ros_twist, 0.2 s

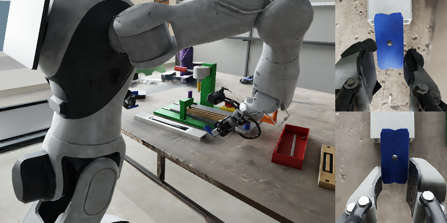R 329 -228 46, -10 73 -68, 99 14 0, 26. L 265 229 47, 9 -73 -68, -99 -13 0, 26. Camera -370 -711 445, 64 68 -36, 73 -68 0

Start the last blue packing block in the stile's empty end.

right_twist: {linear: {x: -0.002, y: -0.002, z: -0.022}, angular: {x: -0.29, y: -0.07, z: 0.00}}
right_gripper: {position: 0.000}
left_twist: {linear: {x: -0.002, y: 0.002, z: -0.024}, angular: {x: 0.30, y: 0.03, z: -0.04}}
left_gripper: {position: 0.000}
